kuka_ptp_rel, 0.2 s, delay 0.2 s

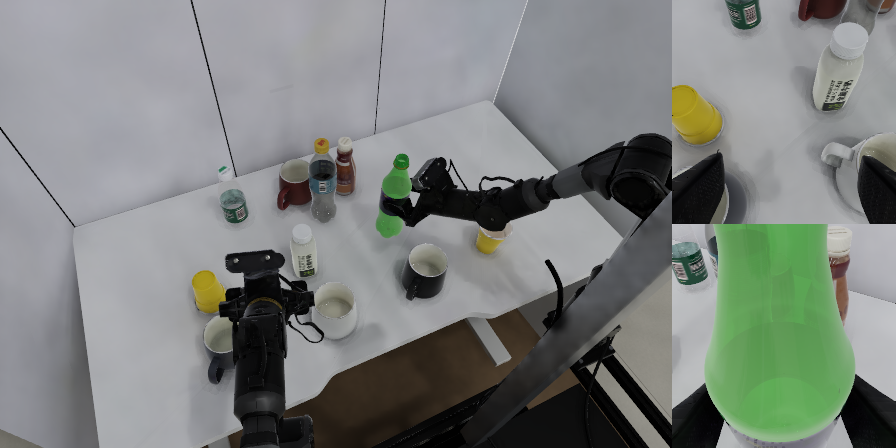R joints 34 97 -35 1 -31 -1, 360 -82 154, 77 48 -43, 53 -85 0, 62. L joints -18 43 -29 1 35 -1, 218 243 211, 67 -20 -72, -28 -96 1, 75. Camera -176 293 921, 54 -24 -81, -40 -92 0

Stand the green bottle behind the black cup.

R: PTP_REL {A1 -0.21, A2 -0.14, A3 -0.02, A4 -0.73, A5 0.30, A6 0.66}
R: GRIP(83.3)
L: GRIP(76.3)
